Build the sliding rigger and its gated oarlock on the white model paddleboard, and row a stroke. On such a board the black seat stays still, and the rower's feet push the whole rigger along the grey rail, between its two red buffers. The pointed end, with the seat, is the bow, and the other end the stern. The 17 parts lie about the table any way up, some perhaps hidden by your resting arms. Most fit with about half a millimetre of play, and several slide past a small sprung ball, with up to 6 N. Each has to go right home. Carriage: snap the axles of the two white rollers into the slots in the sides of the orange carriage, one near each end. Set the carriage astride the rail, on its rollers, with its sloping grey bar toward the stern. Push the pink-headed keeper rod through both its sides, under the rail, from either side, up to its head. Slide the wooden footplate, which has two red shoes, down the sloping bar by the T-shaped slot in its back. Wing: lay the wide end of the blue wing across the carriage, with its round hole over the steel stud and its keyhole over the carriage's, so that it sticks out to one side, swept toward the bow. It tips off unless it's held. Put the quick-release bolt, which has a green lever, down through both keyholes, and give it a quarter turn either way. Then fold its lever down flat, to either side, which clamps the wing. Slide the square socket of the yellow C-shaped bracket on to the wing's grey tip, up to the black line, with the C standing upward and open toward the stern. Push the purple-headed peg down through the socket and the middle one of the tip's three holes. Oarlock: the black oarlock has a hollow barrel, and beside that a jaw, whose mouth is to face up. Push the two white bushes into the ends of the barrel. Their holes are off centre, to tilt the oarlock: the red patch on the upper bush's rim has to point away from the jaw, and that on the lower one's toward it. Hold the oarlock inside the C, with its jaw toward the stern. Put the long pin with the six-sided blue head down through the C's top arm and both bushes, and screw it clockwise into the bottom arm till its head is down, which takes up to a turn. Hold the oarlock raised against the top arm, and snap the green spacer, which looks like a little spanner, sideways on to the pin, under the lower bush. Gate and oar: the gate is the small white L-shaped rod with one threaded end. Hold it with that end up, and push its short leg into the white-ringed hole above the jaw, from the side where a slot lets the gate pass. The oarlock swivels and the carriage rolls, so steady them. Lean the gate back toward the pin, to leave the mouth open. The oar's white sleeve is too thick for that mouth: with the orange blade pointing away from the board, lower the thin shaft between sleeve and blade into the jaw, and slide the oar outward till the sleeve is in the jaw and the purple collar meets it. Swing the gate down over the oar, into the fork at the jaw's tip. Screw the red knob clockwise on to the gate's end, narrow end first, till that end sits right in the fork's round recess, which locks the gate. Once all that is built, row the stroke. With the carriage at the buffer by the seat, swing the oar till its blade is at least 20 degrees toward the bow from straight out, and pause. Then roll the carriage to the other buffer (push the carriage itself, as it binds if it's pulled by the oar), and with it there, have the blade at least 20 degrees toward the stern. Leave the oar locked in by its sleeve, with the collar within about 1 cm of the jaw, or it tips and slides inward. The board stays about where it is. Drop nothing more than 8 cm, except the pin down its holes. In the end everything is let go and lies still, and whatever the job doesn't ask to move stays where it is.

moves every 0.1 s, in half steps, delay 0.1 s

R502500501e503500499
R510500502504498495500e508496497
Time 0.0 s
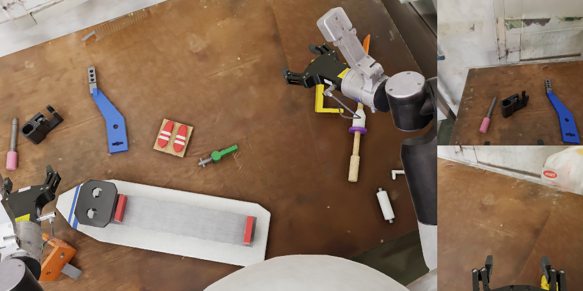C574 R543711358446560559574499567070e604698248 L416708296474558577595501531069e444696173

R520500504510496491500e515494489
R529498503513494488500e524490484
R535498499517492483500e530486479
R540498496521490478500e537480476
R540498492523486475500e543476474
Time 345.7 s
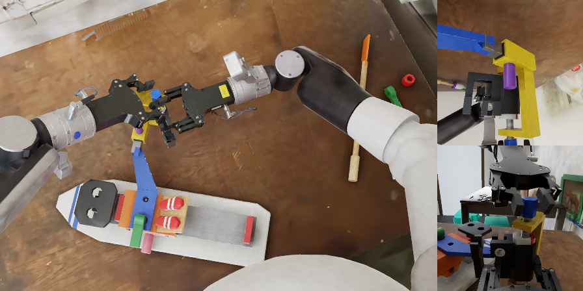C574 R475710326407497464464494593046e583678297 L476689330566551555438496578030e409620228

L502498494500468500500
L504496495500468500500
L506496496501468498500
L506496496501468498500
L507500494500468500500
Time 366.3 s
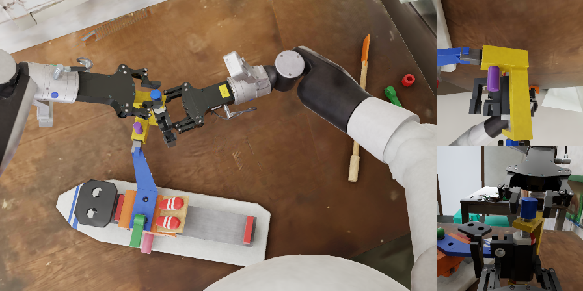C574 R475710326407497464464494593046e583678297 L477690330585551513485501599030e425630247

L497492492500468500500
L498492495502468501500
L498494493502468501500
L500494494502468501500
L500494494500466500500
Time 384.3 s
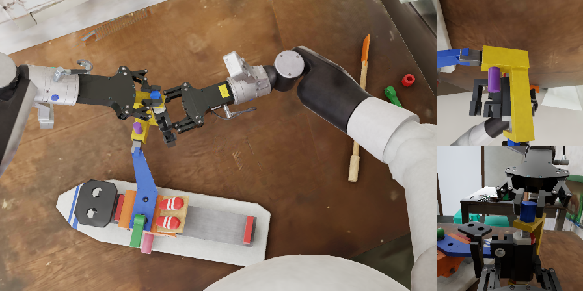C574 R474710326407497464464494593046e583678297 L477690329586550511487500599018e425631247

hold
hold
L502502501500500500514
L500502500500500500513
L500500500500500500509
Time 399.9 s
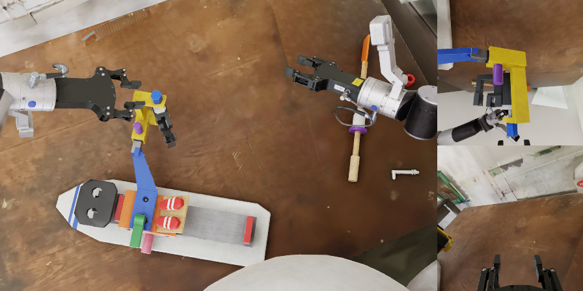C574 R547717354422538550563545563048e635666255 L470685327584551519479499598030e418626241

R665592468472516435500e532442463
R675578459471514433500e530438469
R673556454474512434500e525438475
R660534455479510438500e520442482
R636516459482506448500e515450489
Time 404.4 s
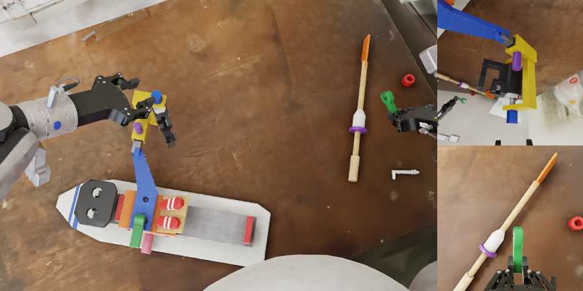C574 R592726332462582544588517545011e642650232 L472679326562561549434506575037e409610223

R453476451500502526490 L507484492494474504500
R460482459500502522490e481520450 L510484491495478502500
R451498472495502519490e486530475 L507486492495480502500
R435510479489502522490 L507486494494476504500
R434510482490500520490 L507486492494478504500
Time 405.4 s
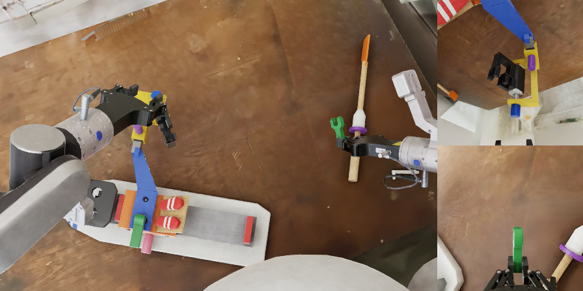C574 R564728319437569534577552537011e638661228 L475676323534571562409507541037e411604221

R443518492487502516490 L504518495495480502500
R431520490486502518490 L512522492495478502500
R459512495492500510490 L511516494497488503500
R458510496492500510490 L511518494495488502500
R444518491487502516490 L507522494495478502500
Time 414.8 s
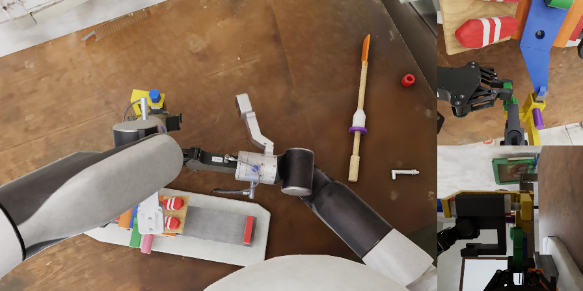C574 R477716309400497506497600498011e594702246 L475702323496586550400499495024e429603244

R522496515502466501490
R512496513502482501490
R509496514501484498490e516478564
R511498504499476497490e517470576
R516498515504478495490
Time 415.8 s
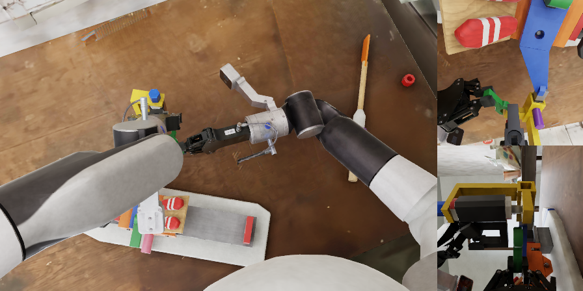C574 R483716312405498469499600497011e596692275 L475702323496586550400499495024e429603244

R503498508501492498490
R500496504
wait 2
R500498500
R497498501501498498490
R497498503
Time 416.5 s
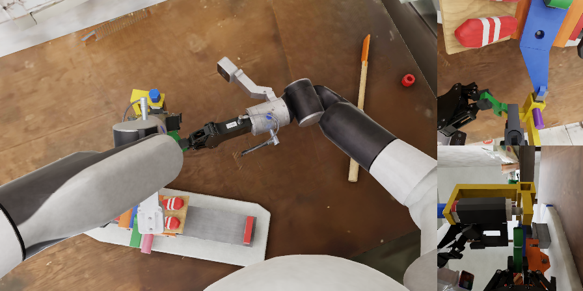C574 R484716313406500465501600498011e595689281 L475702323496586550400499495024e429603244

R496496505e508478524
R497498503e511474528
R502502505
R498498506
R496498505
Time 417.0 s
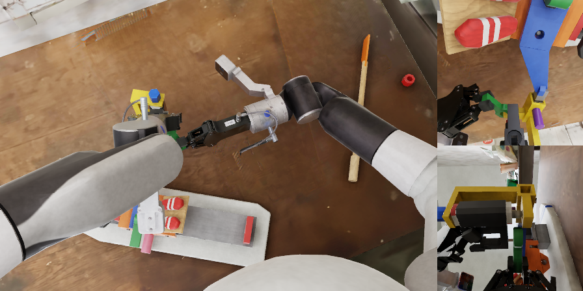C574 R483716314406500465501600498011e596686285 L475702323496586550400499495024e429603244

R494498504e502482518
R496498505e504478523
R500500506
R497498507
R495498507
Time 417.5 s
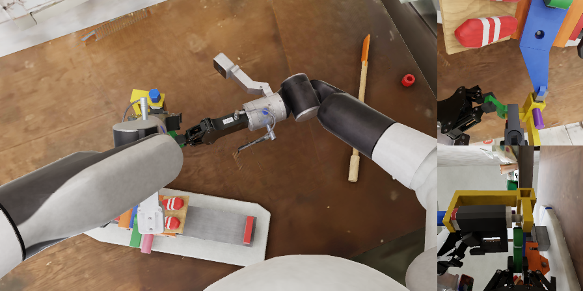C574 R482716315406500465501600498011e595683288 L475702323496586550400499495024e429603244

R494498504
R494496504e500484517
R494498504e501482520
R499498504 L504500500
L504500500
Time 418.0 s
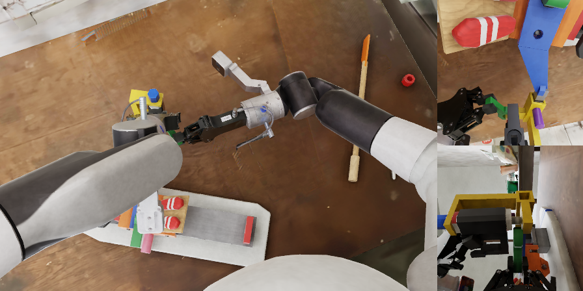C574 R481716316407500465501600498011e595681291 L475702324496586550400498495024e429603244

L504500500
L504500500
L504500500
hold
L494502498
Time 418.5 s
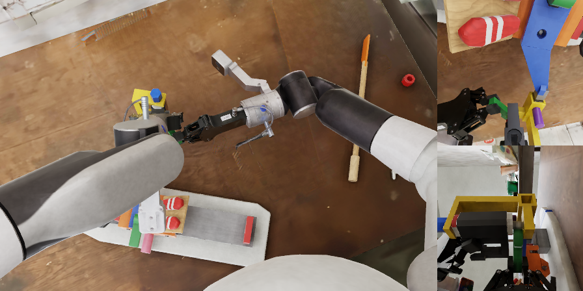C574 R481715316406500465501600498011e594681291 L476701324497586550400499495024e430603244

L496502499
L496502500
L496502500
L496502500
L496502499
L496502499
R496500505 L496502499
R494500510502502501490 L496502499
R493500512 L496502499
R493500512
R494500509e495488513
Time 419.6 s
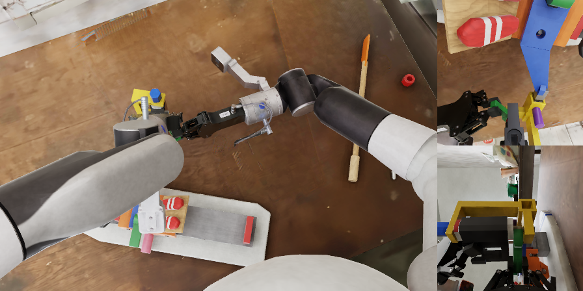C574 R480716318406500465500600498011e593681292 L475701324496586551400499495024e430603244

R497500507e499486514
R497500507
R496500509
R496498509
R497498507
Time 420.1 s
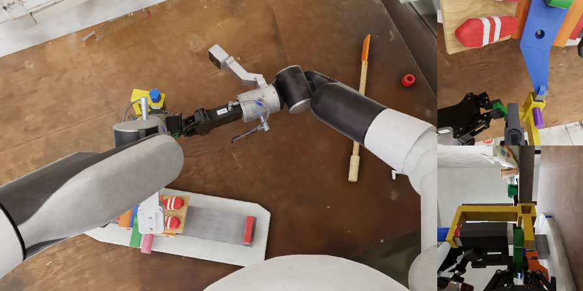C574 R479716320406500465500600499011e591679294 L475701324496586551400499495024e430603244

R497500507
R498500506e501490509
R499500504e503490508
R500498504
R500498504
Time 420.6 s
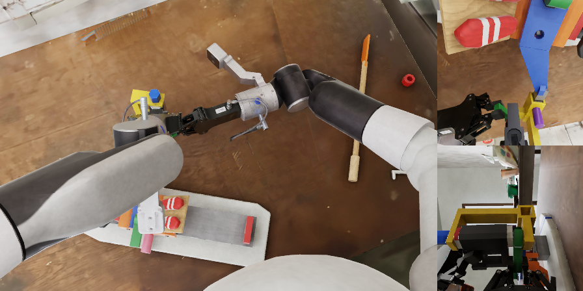C574 R478716320406500465500600498011e590678295 L475702323496586550400498495024e430603244

R500498504
R500498504
R500498504
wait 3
R501500503500502500514 L502500501500500500490
R501500503500502500509
R500500500500500500506
R499504491
R499504491
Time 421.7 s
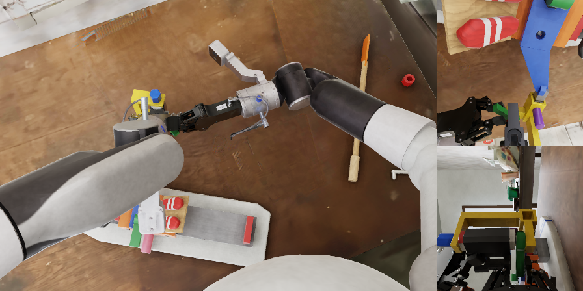C574 R479715322406500467500600499020e591678295 L475702323496586550400499495024e430603244

R499504491
R499504491
R499504491
R512502496
R525502501
R545502507501498498500
R555502507503498497500
R564500502511494494500 L500500500502490501490
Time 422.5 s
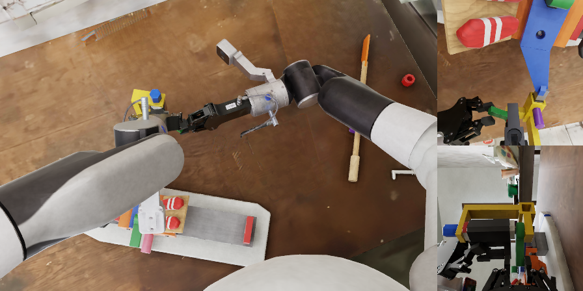C574 R486715323406501465501600500020e595675295 L475702323496586550400499495024e430603244

R570500491518488492500 L502500501502480501490
R559496493516490493500 L507502498503482499490
R557494492516490493500 L506502500502484501490
R565494487520486493500e540454507 L506502500500480500490
R564494491520486493500e539454505 L506502500500482500490
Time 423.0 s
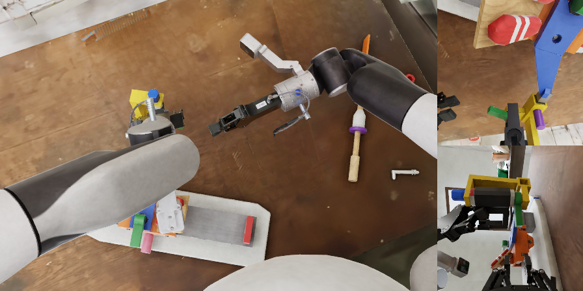C574 R501715320410512457506599514020e604669296 L476702324488585551402498479024e433604246

R566494490519486490500 L506502500500482500490
R568492486521486491500 L506502502500480500490
R566494490520488493500 L506502502500482500490e509518514
R565492489518488492500 L509502495500490500515e503514508
R567494488521486491500 L513504490501498498515
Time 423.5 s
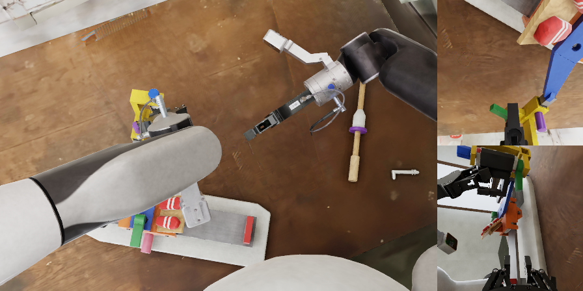C574 R520714316419528449511593534020e615657294 L477702324479585548407498463026e436607250

R565492489520488493500 L511504487498500499512
R564490484517488490500 L512504485498500499515
R566488479519488486500 L515504484500500500513
R561486481518490488500 L516504482500500500507
R562488479519490486500 L516502487498500499507
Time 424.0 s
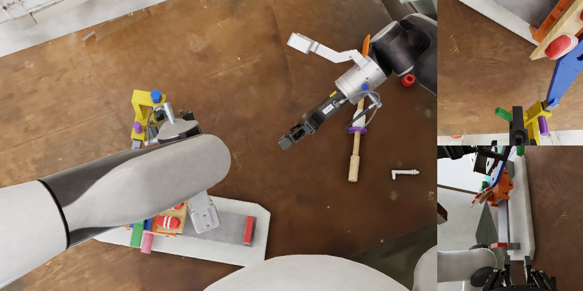C574 R537712312429545447515584551020e625647289 L480702321479585548407498462050e437607251

R564486474517490485500 L514502491498500499507
R561484477517492485500 L514502493500500500505
R562484475517492483500 L515504495
R564484474520490482500 L516504498
R561484477517490483500 L513504499
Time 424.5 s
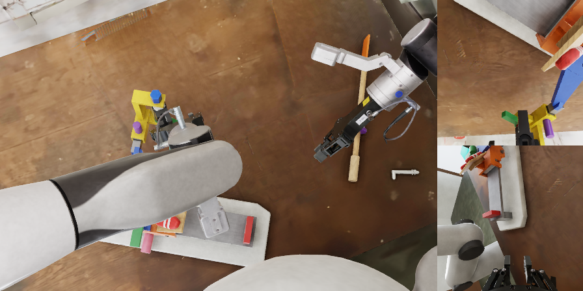C574 R553709305442564449522572566020e633636280 L484702320479585548407498463056e440607252

R561484477517490485500 L514502503
R563484476519490484500 L516502504
R561484477517492485500 L516504504
R560482474517492485500 L513504505
R564484474517490483500 L512504507
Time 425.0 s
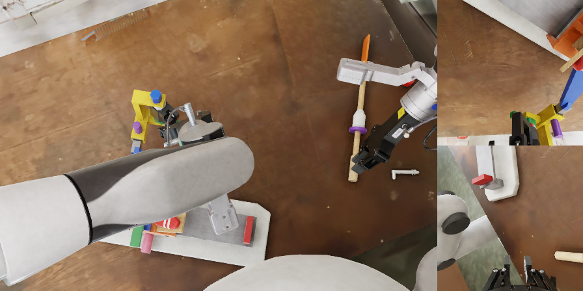C574 R569705299456579456525557578020e639626267 L488702322479585548407499463056e443608254

R560484474517490483500 L512502507
R561498481520488482500e501438453 L512504509
R568510486523486481500e496432455 L511504511
R552512484513492484500 L507504505
R537528499512492485500 L504502501
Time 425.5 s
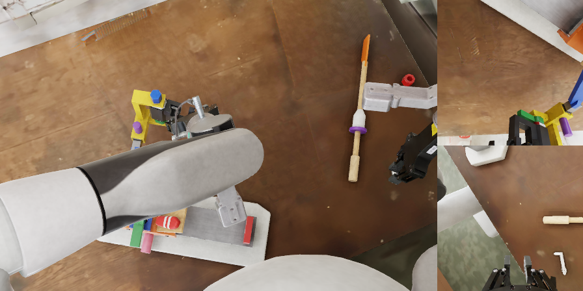C574 R585705295473591467524539589020e641615257 L491702324479585548407499462056e445609255

R539550515519486486500 L503502503
R532546511515488489500 L503502503
R530546510513488488500 L502504501
R535554516517486485500e494494515 L502504501
R528552511514486486500e495496517
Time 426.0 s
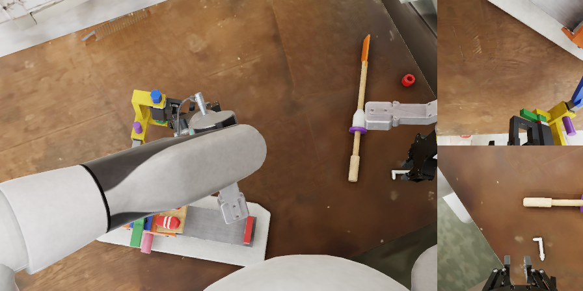C574 R594718301488598482517520596020e640613257 L491702326479585548407499462056e446609256

R529550507513488488500 L500500494
R526548510513488490500 L502498490
R523542507511490489500 L501496487
R517534505507492492500 L497496490
R509520499503496497500 L498498495
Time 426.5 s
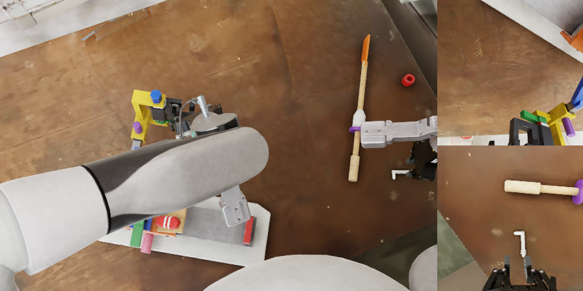C574 R601728305499600492510508599020e640613260 L492702324479585548407499463056e446609256

R508516501503496497500 L498492495
R511518504504496495500 L501488492
R509518504504496495500 L500486494
R510514502504496495500 L500490494
R508512501503496497500 L498490495
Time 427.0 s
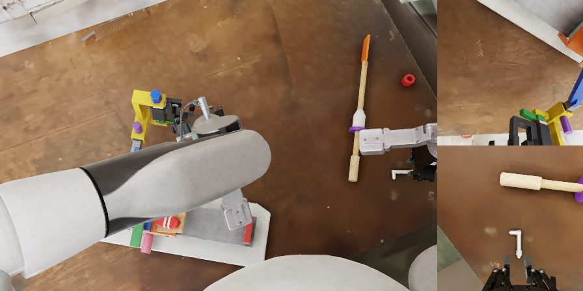C574 R603732306503600497506503600020e639615261 L493700323479585548407499463056e446608255

R506514500503498497500 L498492495
R506514500503498497500 L498492495
R506512500503496497500 L498492493
R503508499 L500494496
R499504497 L498496499
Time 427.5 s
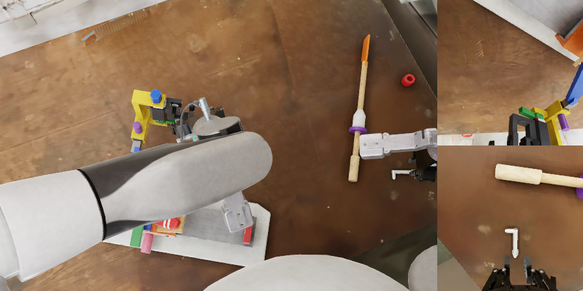C574 R605735307505600500504499600020e639615262 L493698322479585548407499463056e445607254

Le505490498
hold
hold
hold
hold
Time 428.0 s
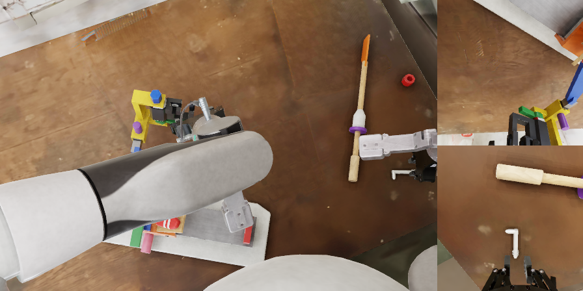C574 R605735307505600500503500600020e639616263 L493698322479585548407499462056e446606254

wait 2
R500510500498500499500
R500522500
R503530499496500499500
R504528500
R504520500496502499500
R504516500
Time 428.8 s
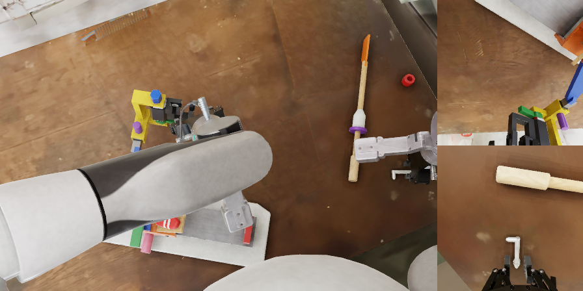C574 R605741307506600498503502600020e639619266 L493698322479585548407499462056e446605254

R503516499
R504516500
R504510500
R504508500
R504512501
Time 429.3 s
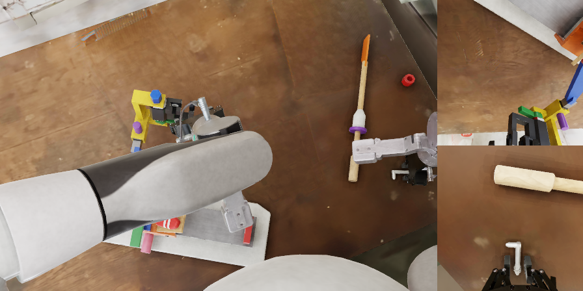C574 R605744307506600497503502600020e639621268 L493698322479585548407498462056e446605254

R502510501
R503508499500500500489
R504506500500500500489
R504504500498502499484
R504502501498502499490
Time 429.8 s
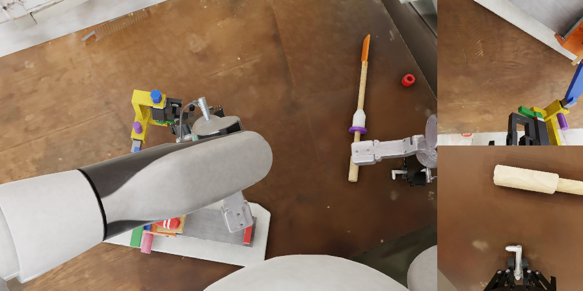C574 R605746307506600497503503600008e639622268 L493698322479585548407498462056e446605254

R502502501500500500494
R502502501500500500494
R504502501501500498494
R504502500
R503500499
hold
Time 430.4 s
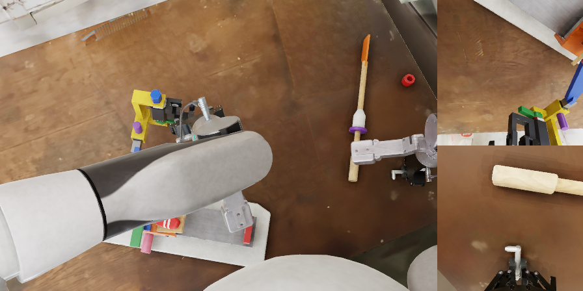C574 R605746307506600497503503600006e639622268 L493698322479585548407498462056e445605254

hold
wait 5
R502488501 L498494499501494492500
R502474501 L496486499502488484500
R499460508 L492478499504484478500
R498454516504496500494 L492476499505480472500
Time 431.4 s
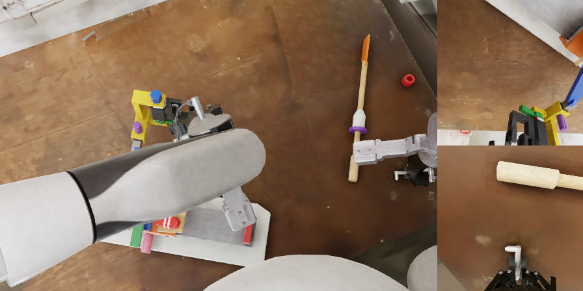C574 R606743306507600496503503600006e639621267 L492696321483586548410506457056e442605252

R496460537514488497494 L492476499504478469500
R494470554520484493494 L492476499505478472500
R494476564524480492494 L493476497505478472500e461500474
R490480569525476491494 L493476497505478470500e459502473
R492480570525476491494 L487478501507478472500
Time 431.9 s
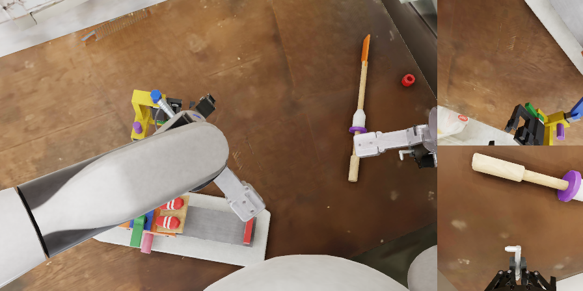C574 R606734320514598516487486598006e639618265 L491689321498586551427533440056e430608246

R488482568524476492494 L490486498505478470500
R491482567525476491494 L493498497504478469500
R491484567525476491494 L490504498504478469500
R490482565525476491494 L491506496504478469500
R489482567525476491494e493502517 L491506496504478469500
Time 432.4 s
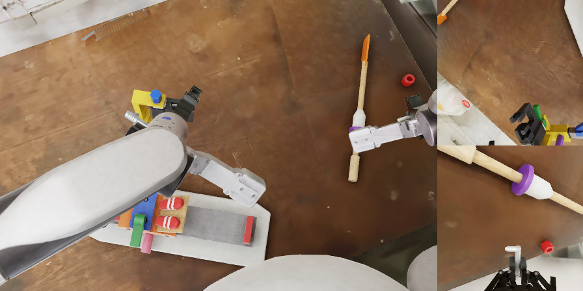C574 R605730336516590540465468588006e639620267 L489687321509583555449552431056e421613240

R475480559524476492494e493504519 L491506496504478469500
R466480549523476492494 L491508496503478471500
R450478545524474494494 L491508496505478472500
R442476544523474496494 L491506496505478470500
R463486522513486499494 L493506495501488481500
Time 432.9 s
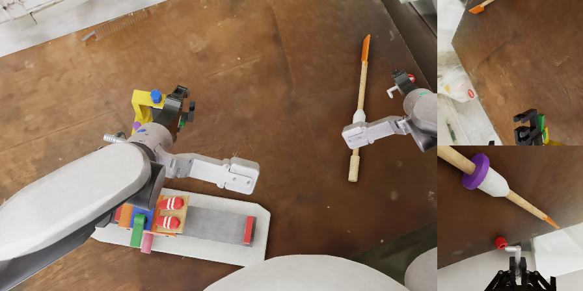C574 R596723352510576565442452565006e638622271 L487687321520575563483566427056e412626233

R463484524513484499494 L493508495500488483500
R450476538521476495494 L494504498504482474500
R464486527513486499494 L493508495501486481500
R468486526513486499494 L491508494500486483500
R456474541523478496494 L492502499503482475500
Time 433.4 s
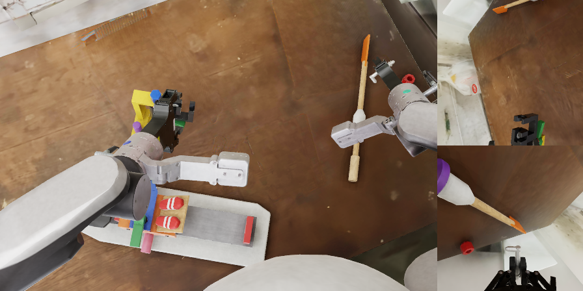C574 R587718359501565576432445548006e637626273 L486687321524569568503569428056e408635227

R466486525513486499494 L493508497501488481500
R466486525513486499494 L493508497501486481500
R454474540521476495494 L494504498504480474500
R468486526514484497494 L493508495502488484500
R465484518514486497494 L493510495500488483500
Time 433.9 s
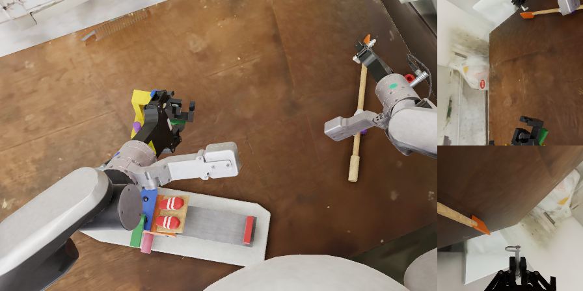C574 R577714367489553584424442527006e636631275 L484688320527563573525569432056e407645222

R445472519520478497494 L492502499504480474500
R461482512513486499494 L493508495500486483500
R462484502512486498494 L493510495500488483500
R444474495518478498494 L492504499505484476500
R453482494513482501494 L493510495501488481500
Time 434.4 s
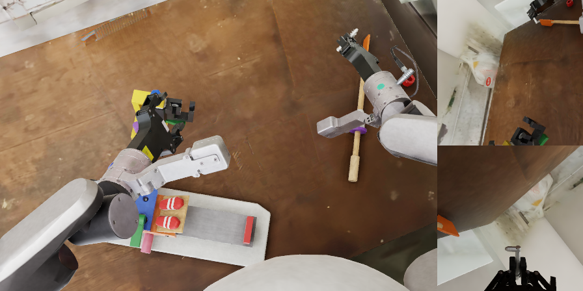C574 R566708369477541588419441506006e636634277 L483688321527555579545565439056e407653217

R452484492513482501494 L496510494501486481500
R439474491518478498494 L494504500504482478500
R452482492513484499494 L496510494501488481500e504522480
R450480491513482501494 L495506496501488481500e504520480
R439474491518476498494 L490506498502482477500
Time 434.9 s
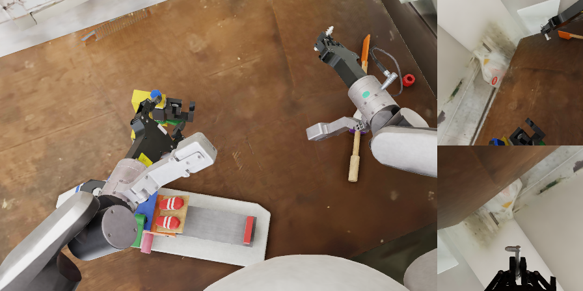C574 R551702366460528587420443482006e635638278 L481688321525547584565556449056e408663210

R455480495513482499494 L495508496501486481500
R453480494513484499494 L498514495501488481500
R440472494520478499494 L496512499505484476500
R452478496514482501494 L497516497503486482500
R454478497513482499494 L497522497501486481500
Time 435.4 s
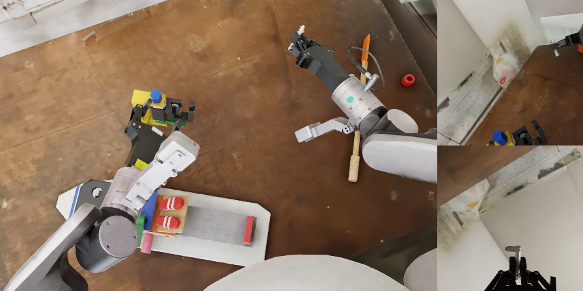C574 R538697363446518582424448461006e634642279 L479690320522541589579546460056e411670205

R441472492518478498494e494534500 L494526498503484475500
R454476497515484500494e494532498 L495528496501488481500
R461496480512484498494 L493530495501486481500
R449492467518476498494 L492530499503482475500
R464494477513482501494 L495530496500488483500
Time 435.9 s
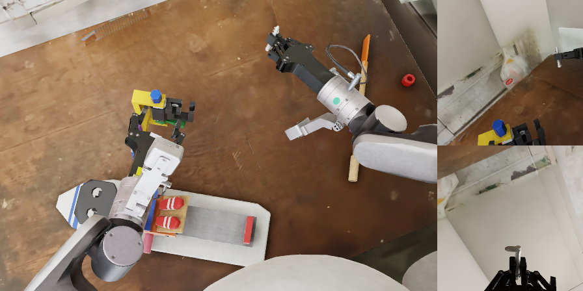C574 R523692358429506570434458437006e632648279 L478695320516533593592529474056e416677200

R472500474511484500494 L494526498500488483500
R461500457516478498494 L491526501502482477500
R471504465511484500494 L494528498501486481500
R471504465511484500494 L497524497501490486500
R460504454516476498494 L494522498502488484500
